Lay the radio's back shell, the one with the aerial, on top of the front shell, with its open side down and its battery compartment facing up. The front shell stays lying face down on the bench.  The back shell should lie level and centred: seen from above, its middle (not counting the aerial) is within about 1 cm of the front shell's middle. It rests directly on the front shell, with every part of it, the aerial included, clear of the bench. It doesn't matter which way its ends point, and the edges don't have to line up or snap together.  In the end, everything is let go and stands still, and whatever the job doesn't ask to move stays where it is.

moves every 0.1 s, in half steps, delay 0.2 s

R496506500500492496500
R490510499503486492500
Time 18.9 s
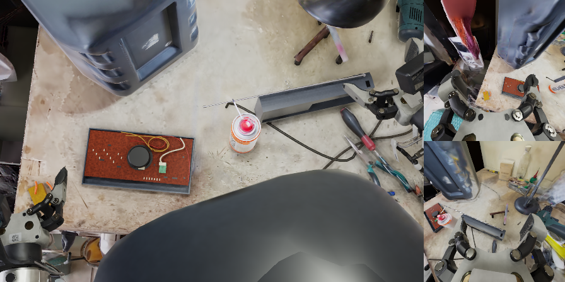C579 R563713324444527578582504557121e597694196 L428705277482527595598498519120e459683140

R488516499503476488491
R484520498504470486491e570486540
R486522500502468486490e583476548
R484526496500466484495
R486524496500466484493
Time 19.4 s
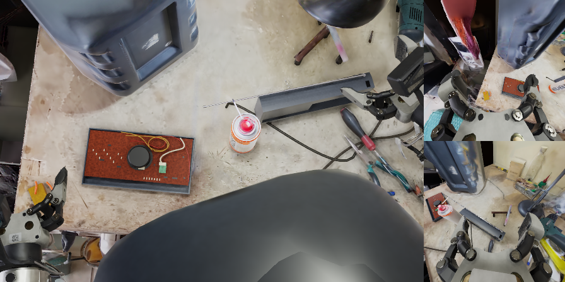C579 R561716324433531568570496571113e606692202 L428705277482527595598498519120e459683140

R488518499500466486495e575464565
R488518499500466486493e580452572
R491524495498466484495
R491524495496466483494
R492516501496468483500e549452580
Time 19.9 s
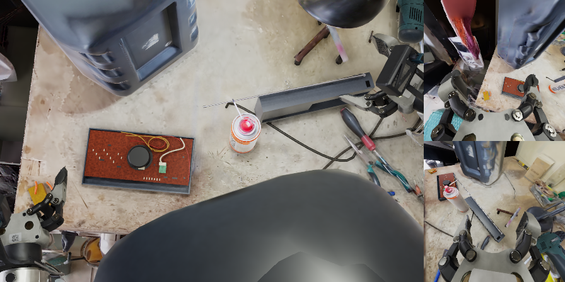C579 R557721322420540545545489589103e623684217 L428705277482527595598498519120e459683140

R492514501498468482494e553438585
R495518495496468479500
R495518495494468481494
R494514499494470481500e520446585
R496512502494470479494e520430591
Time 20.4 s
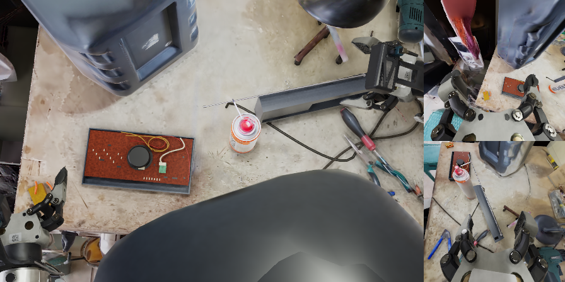C579 R555726321418554519515488598095e632673236 L428705277482527595598498519120e459683140

R500512500495470477500
R500510500492472479495
R500508500492472479500e491418594
R504504502494476479500e484424583
R505502505494478479500e479426576
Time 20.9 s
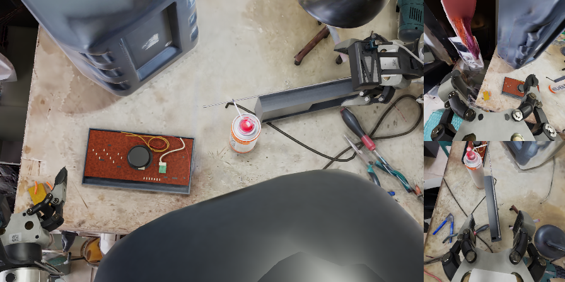C579 R553730319426567495489495599088e635659257 L428705277482527595598498519120e459683140

R511498507496486483500e486444555
R515496510497492488500e490458535
R517494512501496492500e496472518
R509494511
R502498504
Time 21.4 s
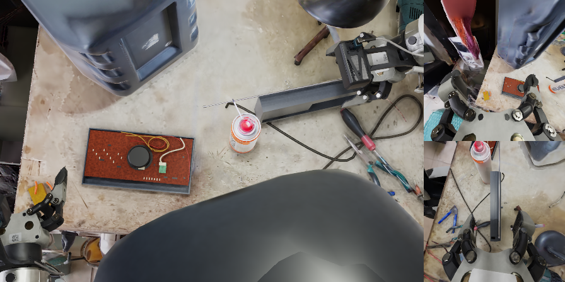C579 R553731319434574485477500597087e632650268 L428705277482527595598498519120e459683140

hold
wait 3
R495522495
R491542493
R491536491
R491532493498500500486
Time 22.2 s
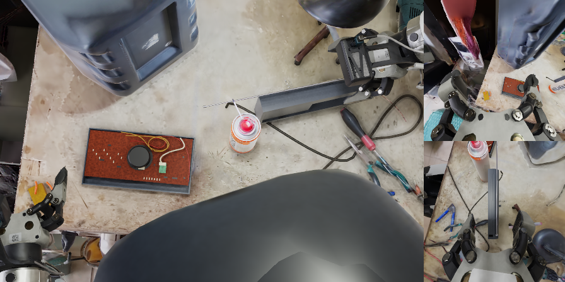C579 R553733320435574486477499597087e631649269 L428705277482527595598498519120e459683140

R490532497500502500486
R491532493498500500491
R493526495
R492522497
R494516497
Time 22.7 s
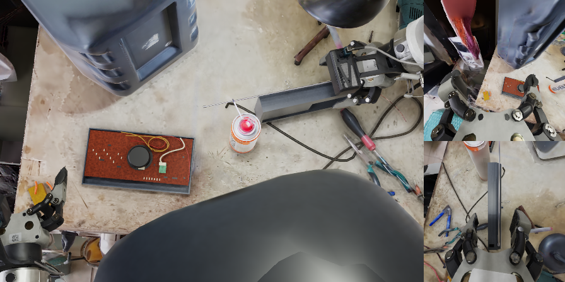C579 R551741319435574485477500597074e629652271 L428705277482527595598498519120e459683140

R496514498500500500492
R496516498500500500492e495496509
R494518497500500500495e493496511
R494514501
R494506501502500500460
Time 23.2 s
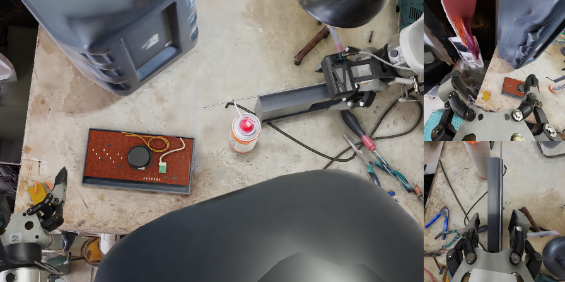C579 R550745318435575485477500597067e628653273 L428705277482527595598498519120e459683140

R498502500500500500460
R498500500500500500460
R498500500500500500464
R500500498500500500465
R500500498500500500465
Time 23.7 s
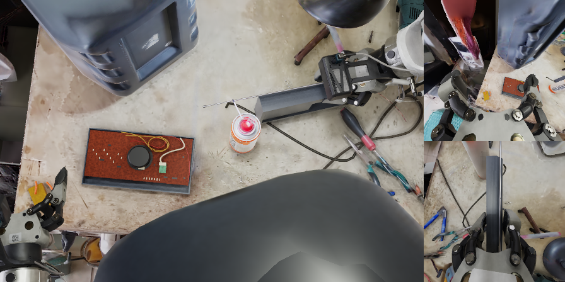C579 R550746318435574485477500597036e627653274 L428705277482527595598498519120e459683140

R498500500
R498500500
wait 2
R496480514
R493460527
R482442530514504504490
R477438525528506505490
R475442503534506506490
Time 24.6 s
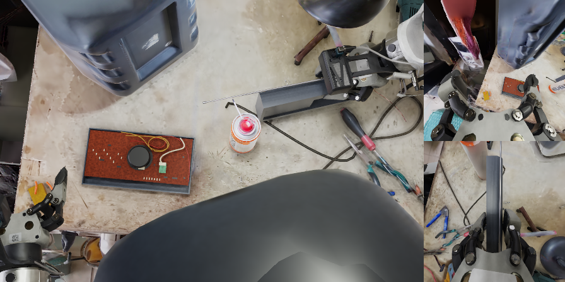C579 R549742320436575486478499597036e628652273 L428705277482527595598498519120e459683140

R472444497538506506490
R467448486536504504490
R464450484536504502490
R454448481538502502490
R448448478538502500490
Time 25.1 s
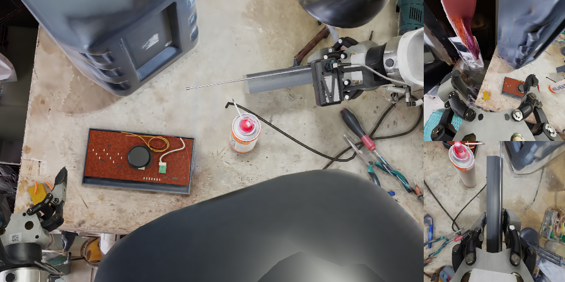C579 R542729322433573513484468593036e634646265 L428705277482527595598498519120e459683140

R443454473534500500490
R439458471530498498490
R450470476522498499490
R445472473520496500490
R441476473521496496490
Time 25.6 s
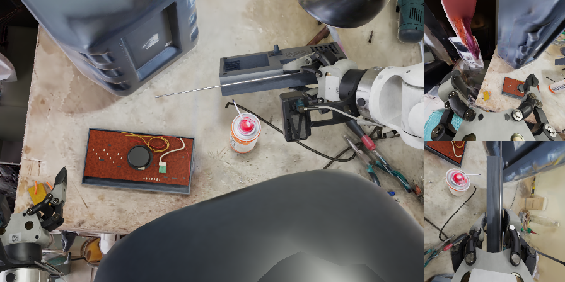C579 R530718318435567537484441579036e636644263 L428705277482527595598498519120e459683140

R429474468523494497490
R425478467520492498490
R426484463516492498490
R426488463514492498490
R448490476508494499490e469540523
